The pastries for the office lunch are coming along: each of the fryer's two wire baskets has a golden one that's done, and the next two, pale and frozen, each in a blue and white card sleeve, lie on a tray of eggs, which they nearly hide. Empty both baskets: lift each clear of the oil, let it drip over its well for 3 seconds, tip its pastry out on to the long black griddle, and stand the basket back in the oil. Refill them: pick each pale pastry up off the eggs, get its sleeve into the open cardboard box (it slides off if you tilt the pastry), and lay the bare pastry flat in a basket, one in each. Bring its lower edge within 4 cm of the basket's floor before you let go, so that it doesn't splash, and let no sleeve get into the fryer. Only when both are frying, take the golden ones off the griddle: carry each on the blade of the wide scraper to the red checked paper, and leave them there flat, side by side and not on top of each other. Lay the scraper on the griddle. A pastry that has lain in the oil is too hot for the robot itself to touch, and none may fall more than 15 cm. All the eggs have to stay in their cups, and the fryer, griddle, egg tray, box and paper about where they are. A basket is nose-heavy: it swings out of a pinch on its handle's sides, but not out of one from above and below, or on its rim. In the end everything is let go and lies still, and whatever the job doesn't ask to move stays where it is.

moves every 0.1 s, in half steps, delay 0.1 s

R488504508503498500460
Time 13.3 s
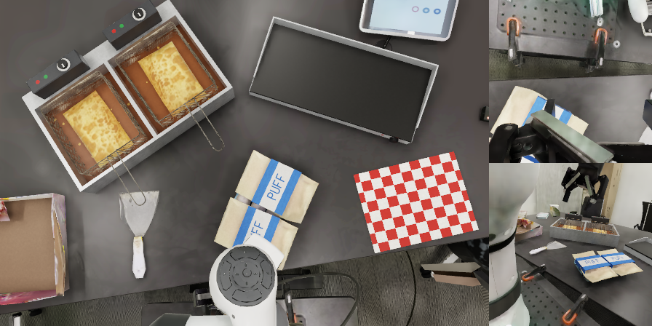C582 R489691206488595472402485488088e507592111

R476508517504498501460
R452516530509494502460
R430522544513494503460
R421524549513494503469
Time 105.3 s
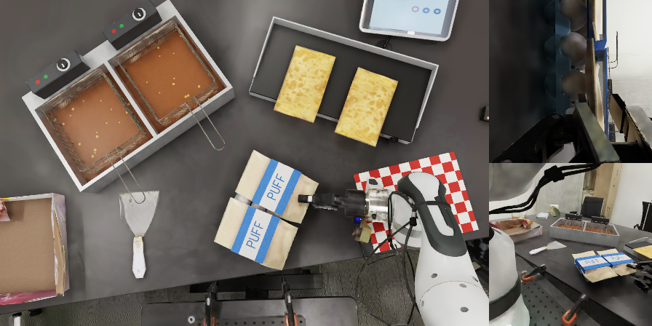C582 R529751258402516508485402509025e566646184

R500492497501500498480
R501492498501500498488
R501494498501500498488
R501494498500500500488
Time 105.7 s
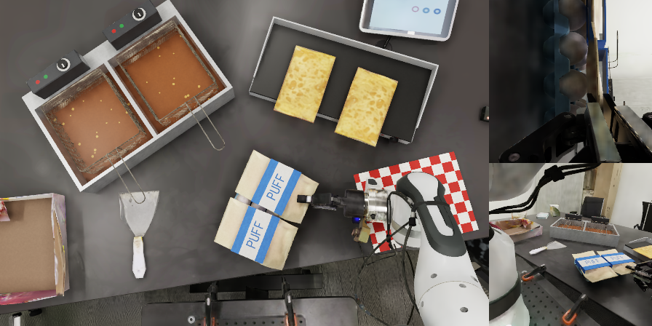C582 R528751258402516508484402509012e566646184

R501496498
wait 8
R500490500
R500482500
R499458494
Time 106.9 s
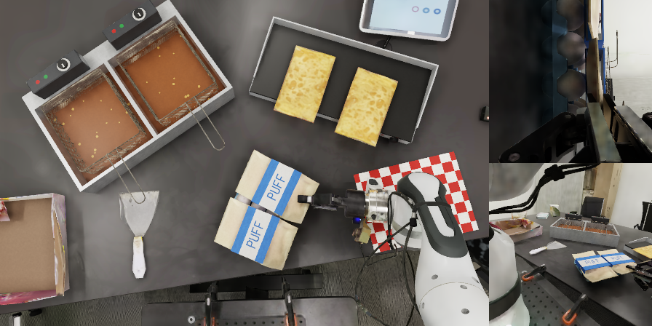C582 R529750258402517509484402509012e566644183

R499434492
R497402475
R496378463
R474376450
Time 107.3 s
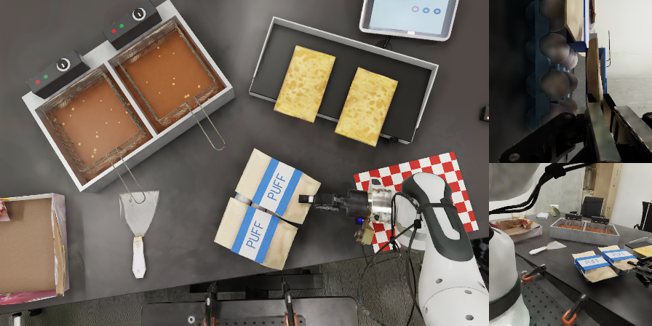C582 R529742257402516509485401508012e565639181

R452384442498496499490
R423412442498494499490
R407438447498492499490
R397458452500492497490
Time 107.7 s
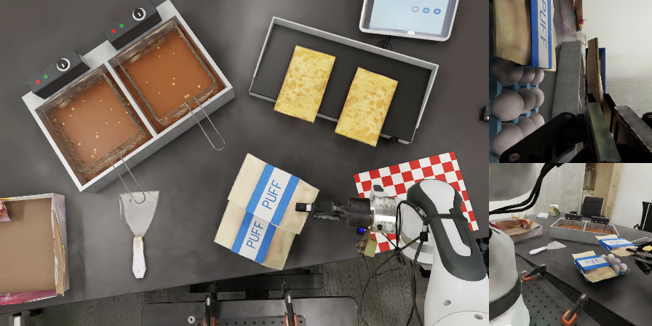C582 R524727251401515507486401508012e560626176

R424478466501494496490
R426486470502496494490
R425486475504496495490
R416482473504494495490
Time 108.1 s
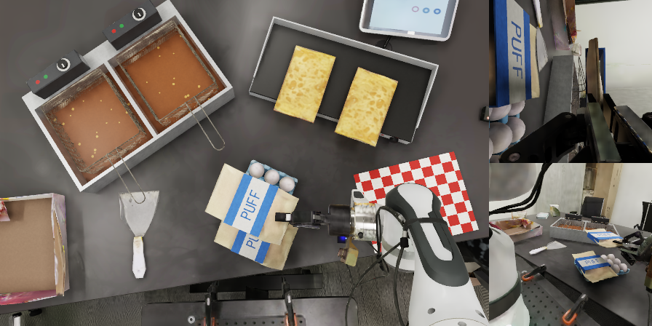C582 R511723246401513504487401509012e554618175

R430486479505494494490
R427484479504494493490
R422482478505494491490
R415480474504494493490
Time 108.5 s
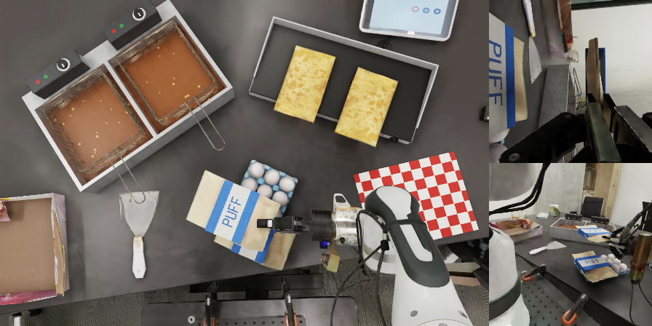C582 R500720242401512502488401509012e550614174

R430484479505494491490
R428486477505494491490
R425484478506494492490
R417482476505494494490
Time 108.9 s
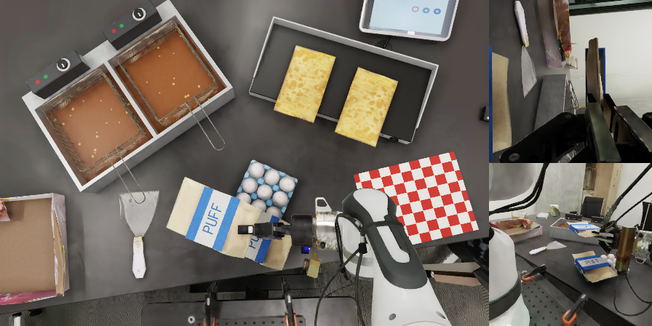C582 R490718238401513499487401509012e545610174

R431486480505494494490
R427486479506494492490
R424486479506494492490
R414486479506492492490
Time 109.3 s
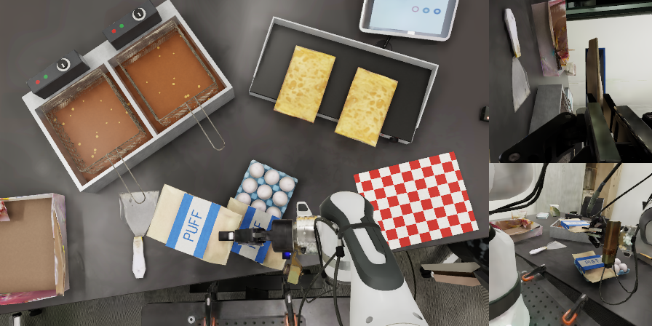C582 R478716234401512497488401509012e539605173

R431490483506494492490
R429492483506492492490
R423492484506494492490
R413492483506492492490
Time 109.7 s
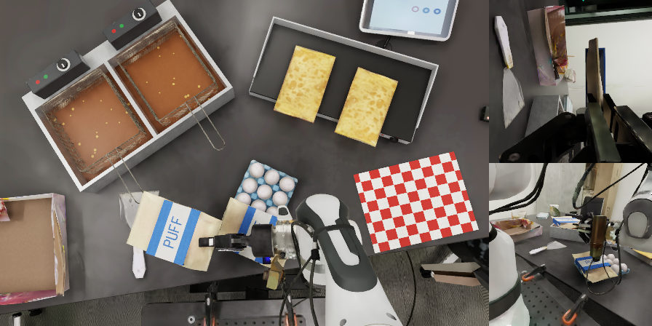C582 R467714231401513495487401508012e533602173

R430494487506494492490
R426496486505492491490
R422496488505494491490
R412496487506492492490
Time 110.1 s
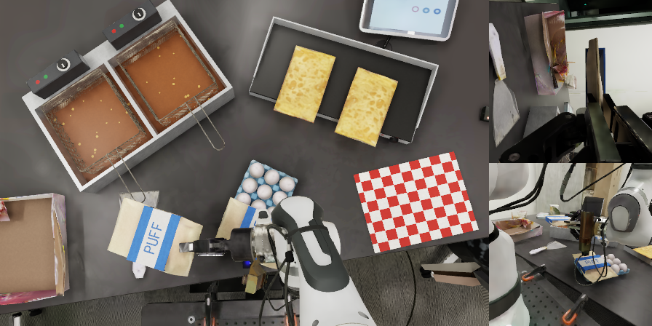C582 R456714228401514493485401509012e528600173

R428498490506492492490
R424500489506492492490
R420500491506494492490
R410502491506494492490
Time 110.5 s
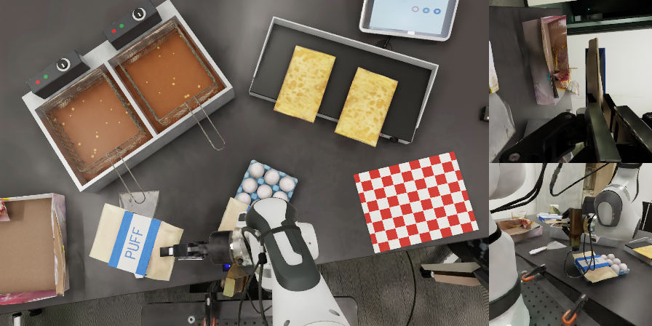C582 R444714225402516490483402509012e523599174

R427500492506494492490
R422500491506492492490
R418500493506492492490
R407502494506492492490
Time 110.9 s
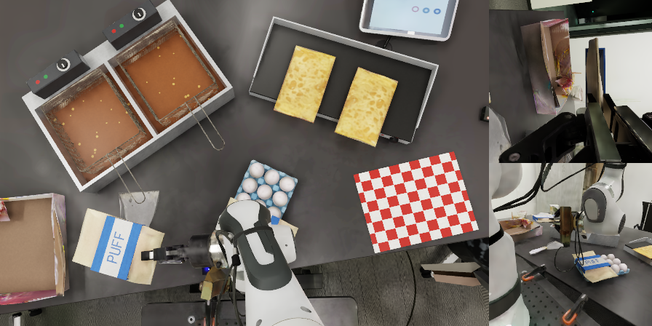C582 R433715223402518488481402509012e519599175

R421500495507492495490
R417500494507492495490
R412500497505494497490
R400500499505494497490
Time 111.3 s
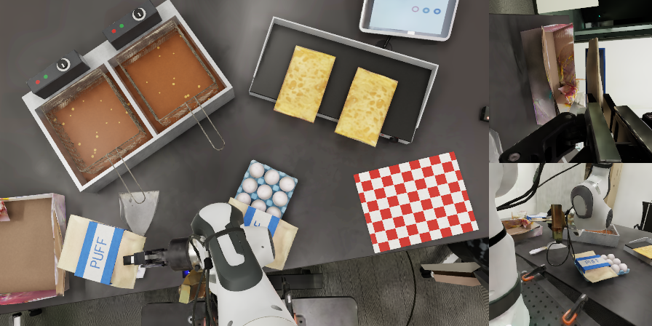C582 R422717220403522486477403508012e514599176

R413498502504494498490
R407498504503492500490
R403498508504494501490
R392498509502494501490
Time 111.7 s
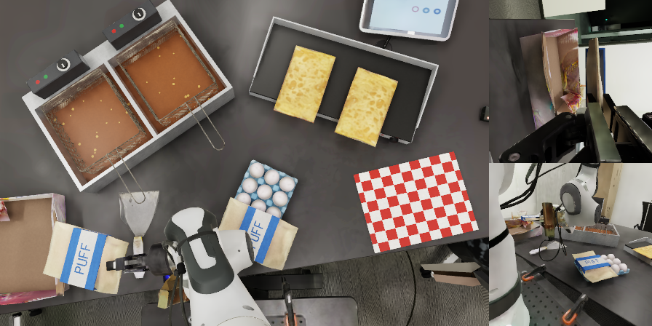C582 R412718216405525484473404507012e510599177

R406496511
R400494509502494501490
R396494510501496498490
R390494511500496497490
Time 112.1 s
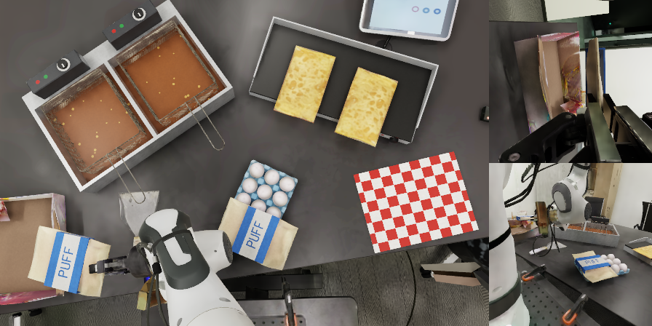C582 R401719214406527482471404506012e507601181

R379492509499494492490
R373488510497494487490
R395486515496496489490
R401480517496498483490
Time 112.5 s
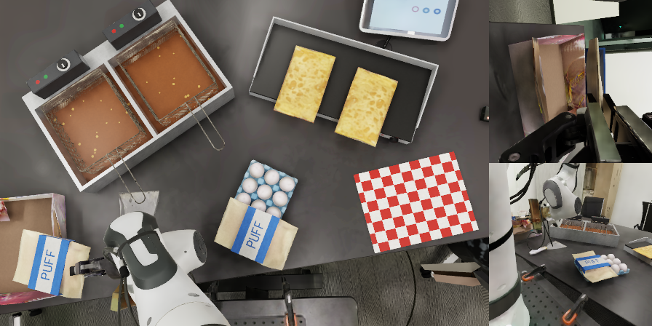C582 R388720213408533479465407506012e502603184

R407478522495500478490
R410474525493500468490
R411470523493498461490
R416464524495498459490
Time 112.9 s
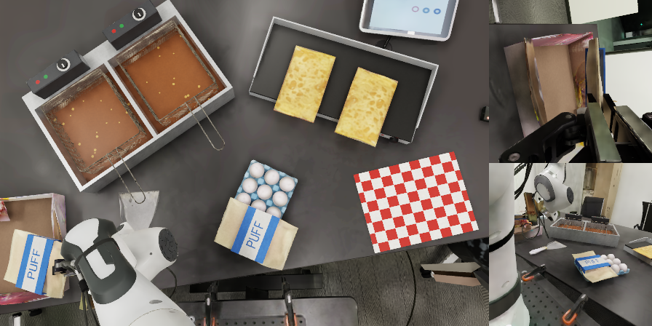C582 R378720213413544477453412510012e496603183

R424460526496498461490
R437462526498500467490
R450466526499502473490
R458472525501502477490
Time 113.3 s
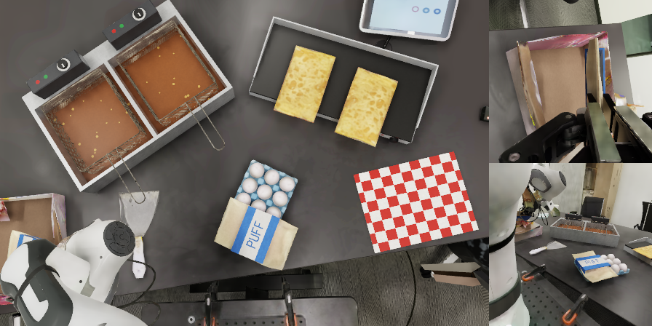C582 R370717214424559474436424513012e489602180

R463476524501500480490
R463476524501500483490
R462476521501500486490
R462476518500500487490
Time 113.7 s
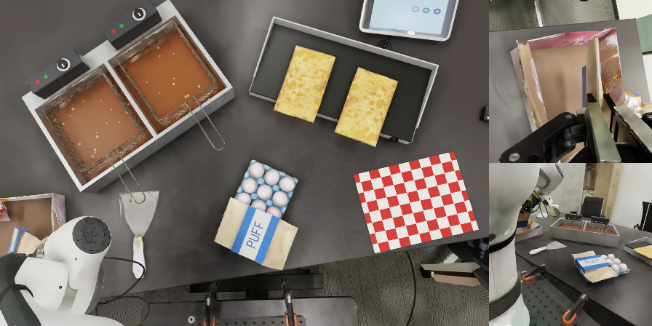C582 R367717215431567473429431514012e486601178

R462476518500500487490
R467476515502500491490
R471478513
R477480509
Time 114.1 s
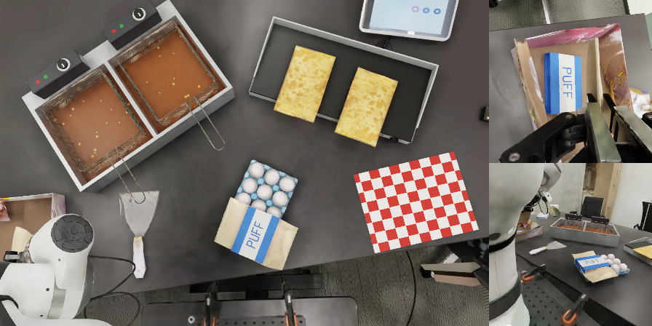C582 R365716216435571473425436515012e483602178

R480482512
R483482512
R481482510
R481482508
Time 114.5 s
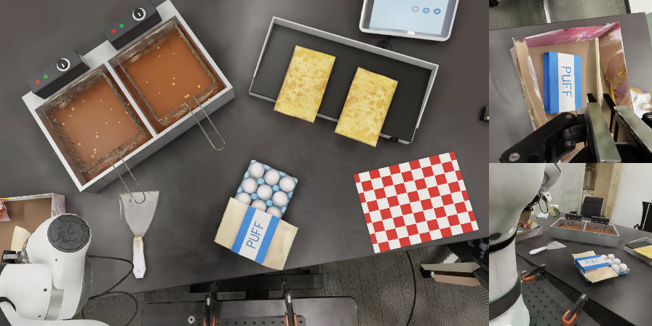C582 R364715217435571474424436515012e483602178

R486488504
R494494501
hold
hold
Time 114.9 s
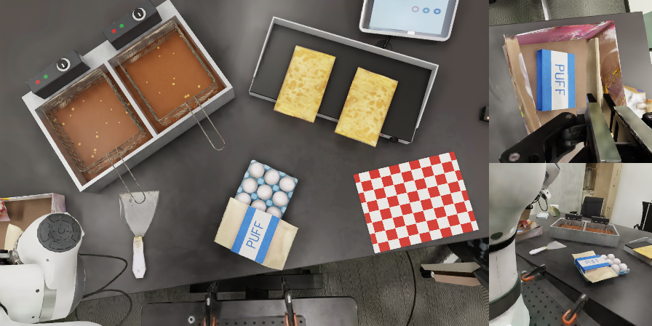C582 R362713217435572474424436514012e482602177

hold
hold
hold
hold
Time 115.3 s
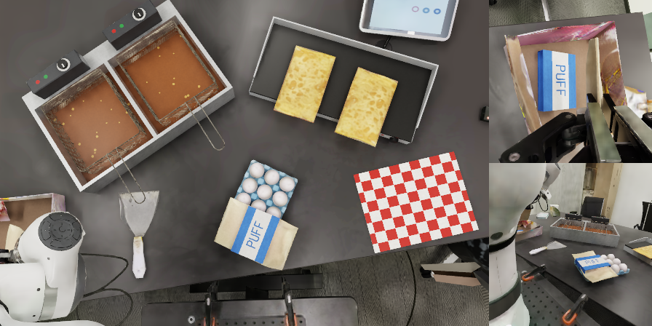C582 R362713217435571474424436514012e483602177

R505488504500500503490
R511474509501502506490
R527440524504508514490
R541408539505514522490
R555404550505516522490
R568418556507516516490
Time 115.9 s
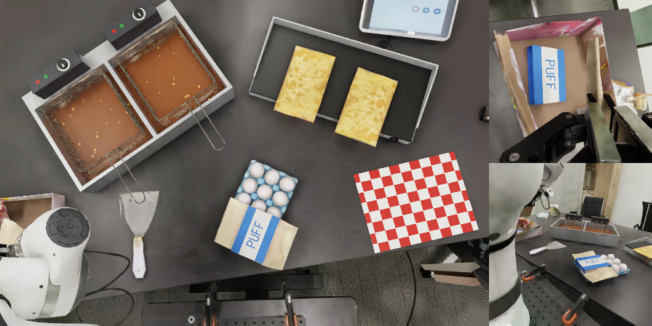C582 R364706222430567477429432517012e485599175

R568442550507516511490
R565466553505516507490
R564484558505514504490
R565494566503514503490
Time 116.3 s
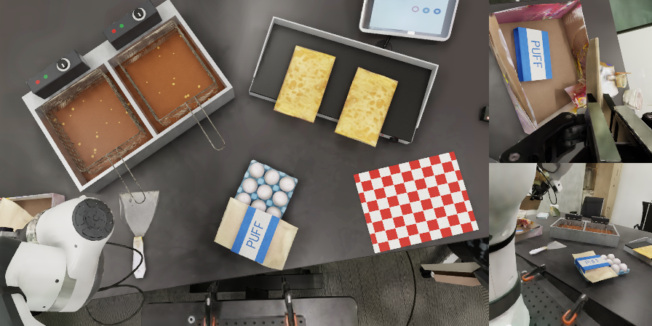C582 R372696232424563484435427521012e489595168

R550500549502512501490
R549500553500512503490
R548496558502512501490
R552494569502514501490
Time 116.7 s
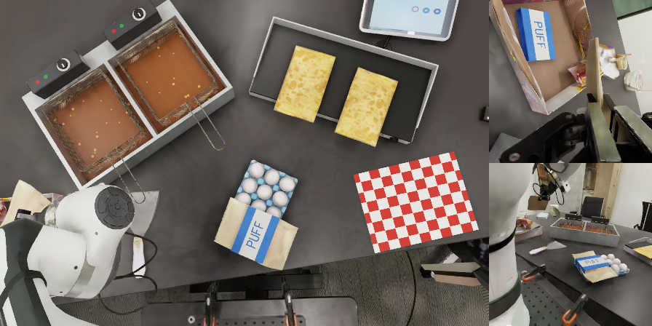C582 R380696241424564489436428525012e491595168

R543492558502510501490
R543490561500510503490
R544492567500512503490
R550492577500514500490
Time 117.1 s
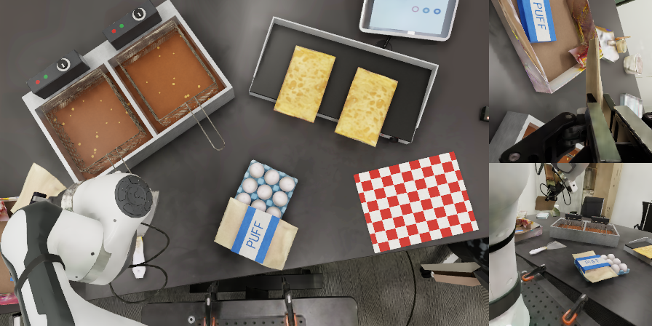C582 R387695250423564494438427529012e493595169

R539496563500510500490
R539498566499512502490
R538500570497512503490
R545502581496514502490
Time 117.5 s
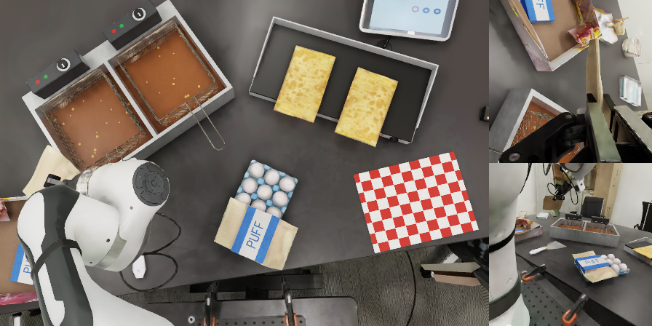C582 R394694259423564499439427532012e494595170

R535504568496510502490
R537504572496512502490
R536504576497512503490
R542504584497514503490
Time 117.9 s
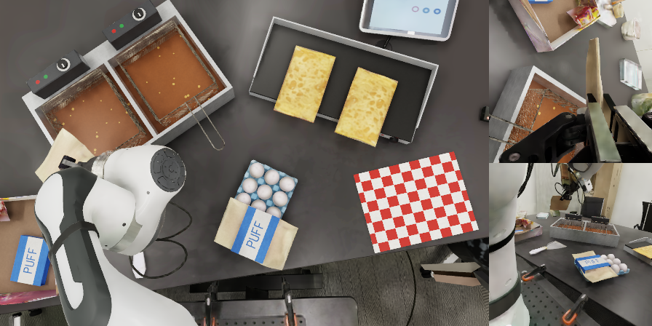C582 R401693269424564504441428536012e496596173

R531504569497512503490
R536506573497512503490
R536506576496512502490
R543504587497514500490
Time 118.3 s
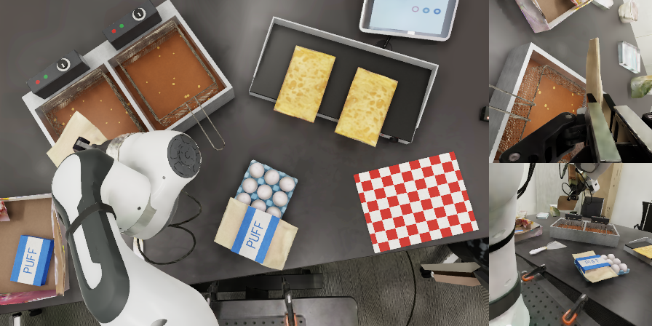C582 R408692278424564509443428539012e498598176

R533504571499512502490
R534504575497512503490
R538506577497512503490
R544506588497514503490
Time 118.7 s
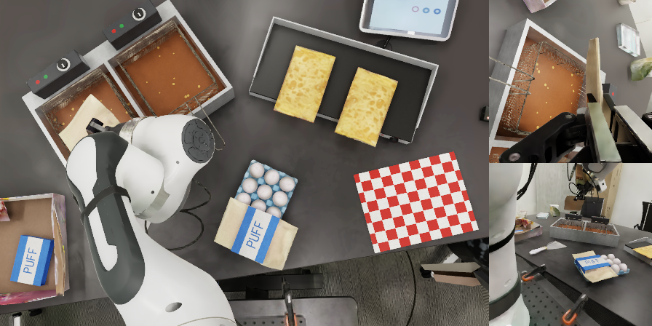C582 R414692288425565513445428543012e499600179

R534508572497512503490
R536508576497512503490
R536508579497512503490
R544506588497514503490
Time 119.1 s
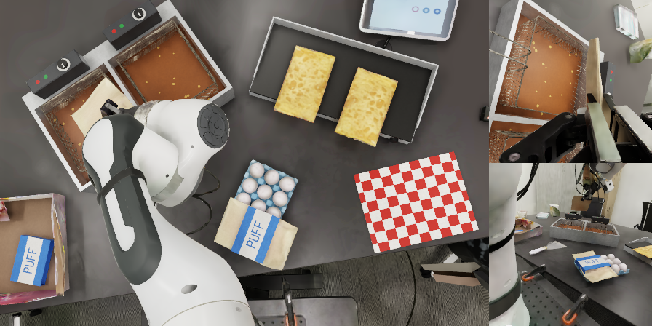C582 R421691298426565518448428546012e500602183

R533508573497512503490
R536512576497512503490
R538516580497512503490
R541516588497514503490
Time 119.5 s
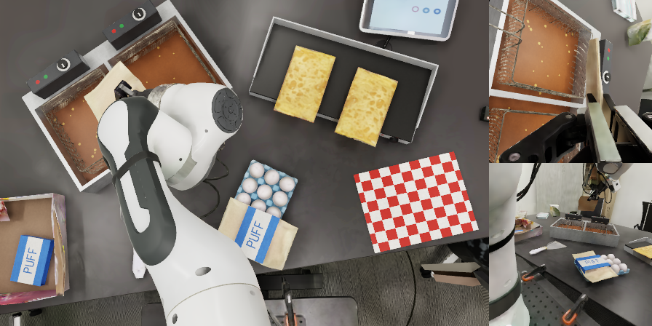C582 R428691307428565522451429550012e502605187

R544528595497514503490
R542542597497514503490
R533548586497512503490
R527564581497510503490
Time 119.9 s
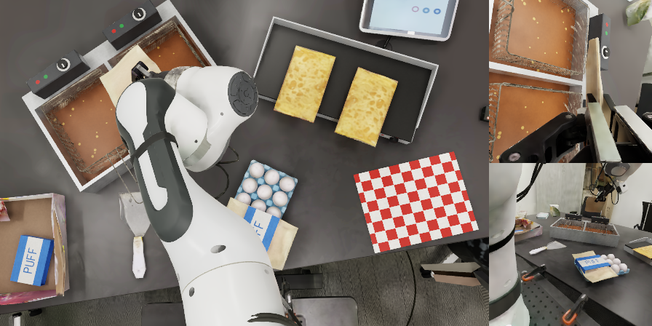C582 R434692317429566526454429553012e503609191

R520576576500510503490
R516578572500510503490
R513588570502510501490
R511594571502510501490
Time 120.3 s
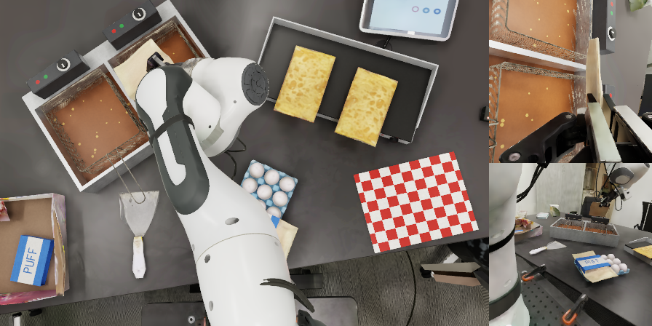C582 R440701326430565528457430556011e504616199

R508584563503510500490
R503584557504508501490
R501580550506506499490
R499574543506506499490
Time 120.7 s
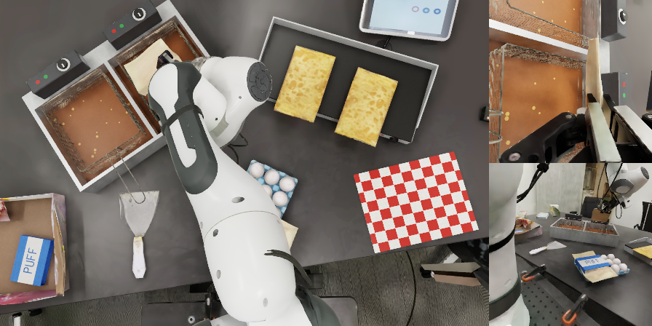C582 R441711332430565529459430558011e504624205

R498568537506504499490
R497560532507504498490
R497552529507504498490
R498544524507504498490
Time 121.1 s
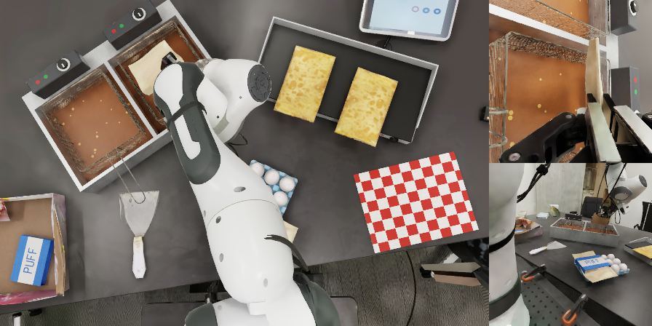C582 R441719334430565530459430559011e504629208

R497540523506504499490
R498536522506504499490
R499536520506504499490
R499538520506502499490
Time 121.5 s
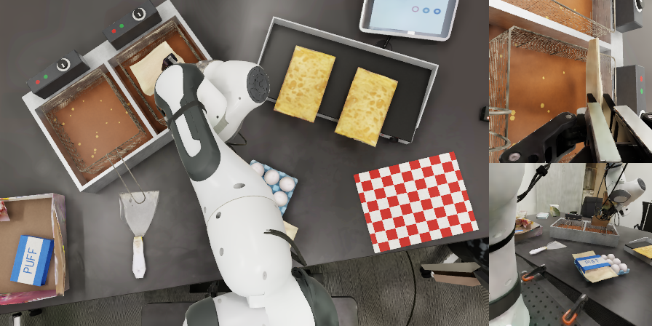C582 R441722335431565530459430559011e503632209

R498536519506502499490
R498532519506504499490
R496526517506504499490
R497522516506504499490
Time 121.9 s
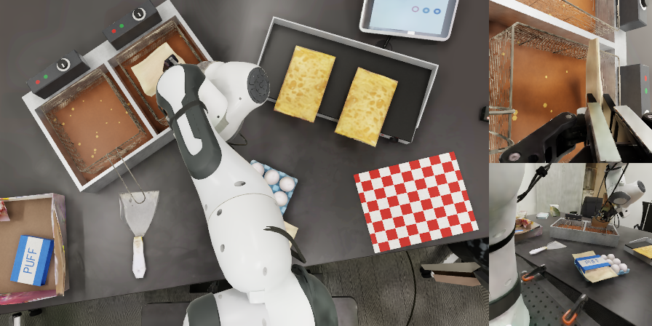C582 R441724335430565530459430559011e503633210

R497520516506504499490
R499518517506504499490
R499518514
R497512510
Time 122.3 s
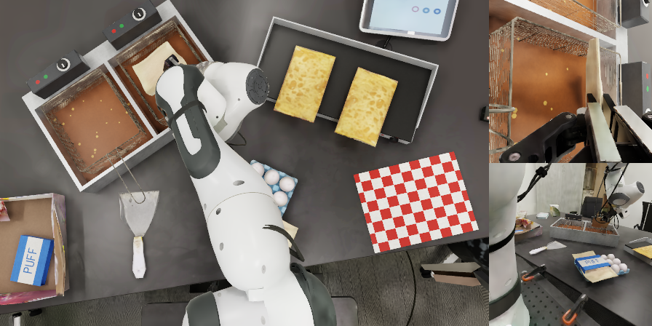C582 R441726336431566531459430558011e503634210

R498504506
R497498503
R499494502
R500494500
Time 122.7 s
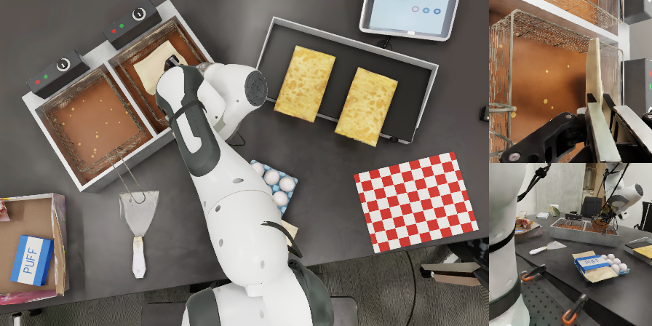C582 R441727337431565533460429557011e503636211

R500496497
R501498496
R501500496
R501500496
R501500496
R501500496
R501500496
R501500496
R501500496
R501500496
R501500496
R501500496
R503500497
R503500497
R504496493500500500519
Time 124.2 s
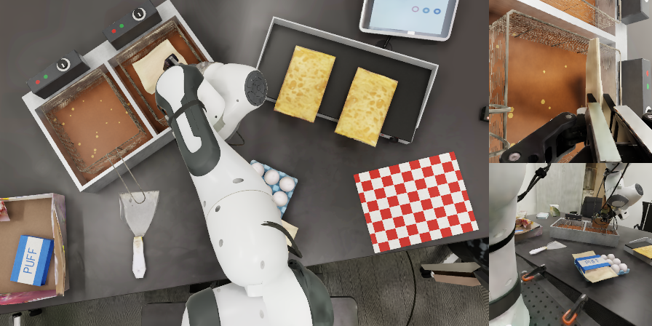C582 R440727338431565533460428557011e503636211

R506492489500500500519
R512480482500498500519
R518470471498500499511
R525462463
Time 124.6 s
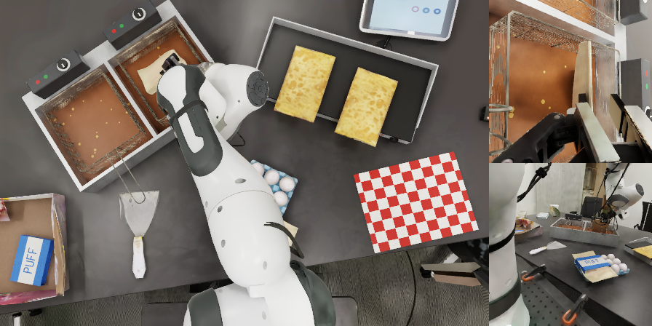C582 R441726337431564533460428557028e503636211

R527456455
R535446441
R541438428500498497500
R553446414502494501520
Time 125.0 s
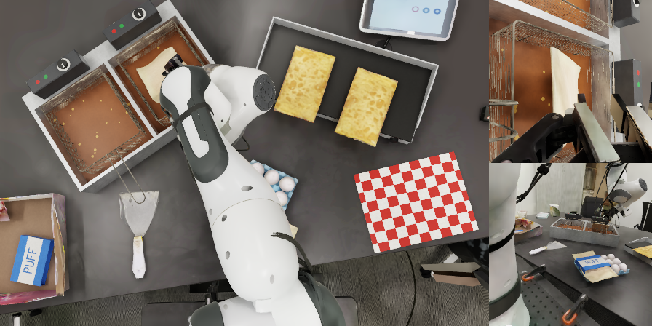C582 R445720334431564534461428557031e506628207

R561458403503490503520
R566472397503488505517
R550486417502490504509
R549490418503488505500
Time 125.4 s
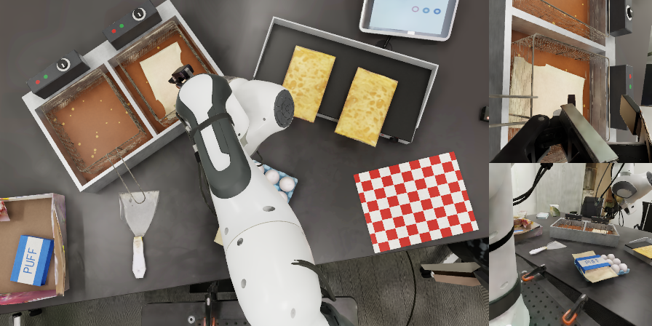C582 R453713324428561533461425554050e511618200

R546488416505488507500
R551486410505486509500
R544486425504488508500
R549482424505488507500
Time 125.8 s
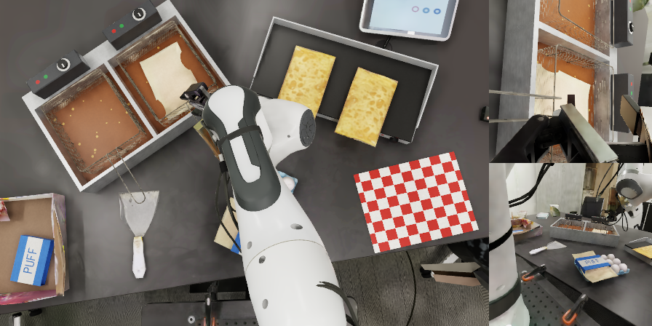C582 R460713314425558531461422550051e516613194

R551482422506488508500
R554480415508488509500
R543482429506490508500
R547482427506490508500
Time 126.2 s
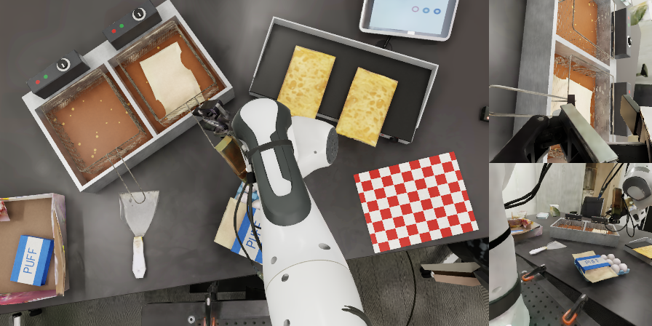C582 R468712304421554529462419545051e520609189

R546482424506488508500
R552482418507486511500
R543484435506490508500
R549486434506490508500
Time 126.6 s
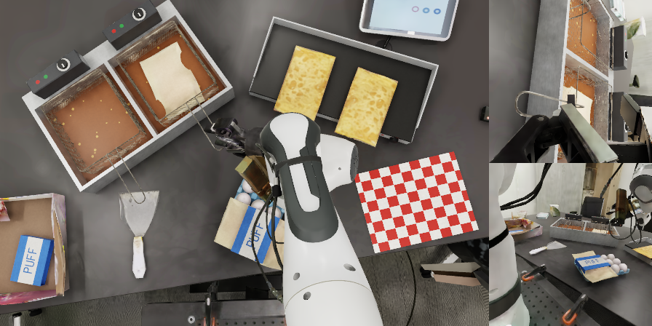C582 R475711294417549526463416540051e523605184

R550490430508490509500
R556490422508488509500
R546490437506492508500
R550492435505492507500
